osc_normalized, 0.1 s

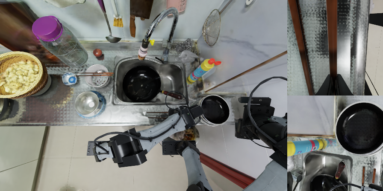R 190 -373 312, 45 -33 -83, -89 -6 -46, 98. L 176 -186 44, 3 -8 -100, -100 4 -4, 6. Camera 151 0 704, 25 -1 -97, 0 -100 1

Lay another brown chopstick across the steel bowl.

[0.000, 0.000, 0.000, 0.000, 0.000, 0.000, -0.99, 0.001, 0.001, -0.005, 0.000, 0.000, 0.000, 1.00]
